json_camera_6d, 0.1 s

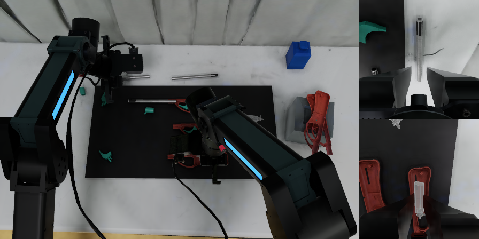R 82 88 844, 3 37 93, -2 93 -37, 13. L -153 -120 929, 37 8 92, -7 -99 12, 22. Camera 853, -2 -37 -93
{"right": {"position": [0.082, 0.088, 0.844], "rotation": [0.999, 0.008, -0.036, -0.021, 0.929, -0.370], "gripper": 0.013}, "left": {"position": [-0.153, -0.120, 0.929], "rotation": [-0.926, 0.111, 0.361, -0.072, -0.990, 0.119], "gripper": 0.022}}

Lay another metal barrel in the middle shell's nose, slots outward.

{"right": {"position": [0.082, 0.091, 0.854], "rotation": [0.999, 0.020, -0.040, -0.033, 0.929, -0.368], "gripper": 0.000}, "left": {"position": [-0.154, -0.117, 0.946], "rotation": [-0.927, 0.116, 0.357, -0.078, -0.990, 0.120], "gripper": 0.022}}
